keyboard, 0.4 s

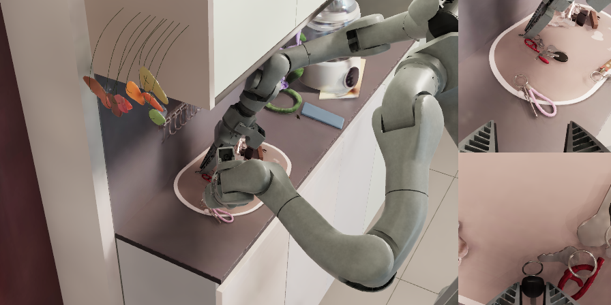R -73 1306 1655, -50 86 0, 1 0 -100, 18. L -18 1144 1329, -9 73 68, 99 0 13, 61. Camera 1327, 0 60 80, 100 0 0

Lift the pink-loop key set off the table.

R> a1 r7 j1 x4 L> x1
